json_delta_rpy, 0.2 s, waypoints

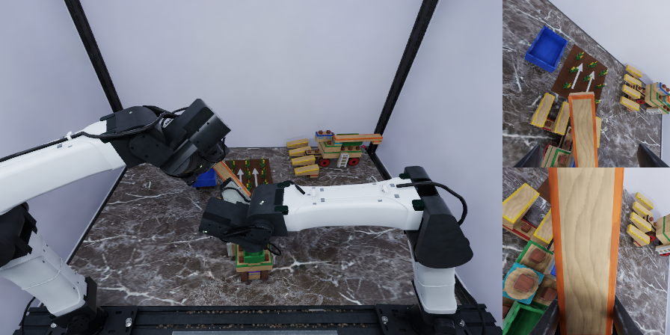R 214 6 197, 85 1 -53, 36 -74 57, 31. L 263 114 317, 79 -10 -61, 34 -76 56, 75. Camera -179 3 660, 76 1 -65, 0 -100 -1

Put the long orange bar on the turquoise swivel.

{"right": {"position": {"x": -1.0, "y": 3.1, "z": 6.8}, "rotation": {"roll": 1.5, "pitch": -1.2, "yaw": 0.0}, "grip": 0.00}, "left": {"position": {"x": 1.1, "y": 0.9, "z": 1.0}, "rotation": {"roll": 0.1, "pitch": -0.3, "yaw": 0.3}, "grip": 0.80}}
